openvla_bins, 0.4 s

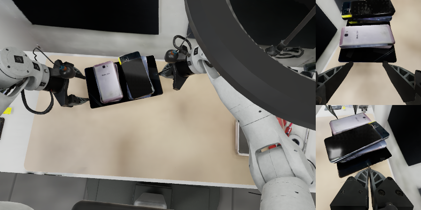R 10 -107 830, -60 12 79, 19 -94 29, 0. L -242 -57 809, 49 12 86, 25 93 -27, 82. Camera 836, 0 -28 -96

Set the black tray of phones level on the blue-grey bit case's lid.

121 118 131 129 127 123 8 122 123 130 129 126 122 255
